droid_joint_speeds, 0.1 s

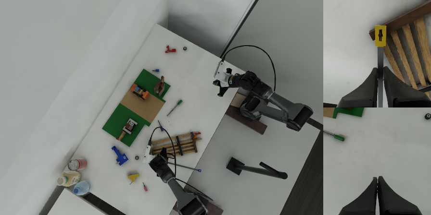R joints -10 56 -38 13 51 -26, 224 -300 160, 46 6 -88, 14 -99 0, 0. L joints -23 100 -58 -8 57 -35, 255 171 45, -11 -5 -99, 29 -96 1, 7. Camera 291 131 1440, 8 -14 -99, -86 -50 0

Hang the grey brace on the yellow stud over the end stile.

[0.00, 0.00, 0.00, 0.00, 0.00, 0.00, 1.00, 0.01, 0.00, 0.05, 0.00, -0.04, 0.02, 0.94]
